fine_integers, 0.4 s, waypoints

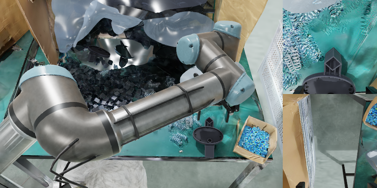R 372 -542 411, 47 -1 -88, 2 100 0, 88. L 418 -185 76, -47 4 -88, -7 -100 0, 88. Camera -1 -4 842, 56 7 -82, 4 -100 -5
37194,-54209,41141,254,26512,-107,8758,41800,-18514,7638,-30268,1104,7520,8759

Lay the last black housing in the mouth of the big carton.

37195,-54210,41140,255,26512,-107,8760,43248,-18536,5077,-30165,1605,7529,5821
